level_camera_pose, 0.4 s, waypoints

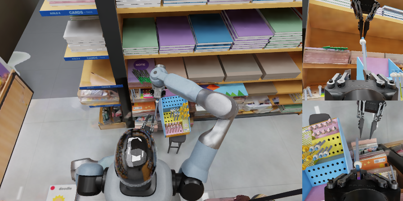R 46 998 676, 0 98 20, -99 -2 11, 9. L 5 1108 611, 26 -22 94, 96 -1 -27, 31. Camera 1286, 0 83 55, 100 0 0
R511749419500598520401498511009 L501777403526478594596499473031

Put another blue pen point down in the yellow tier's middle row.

R539762407490583555402500481000 L488788432511515598599496489022
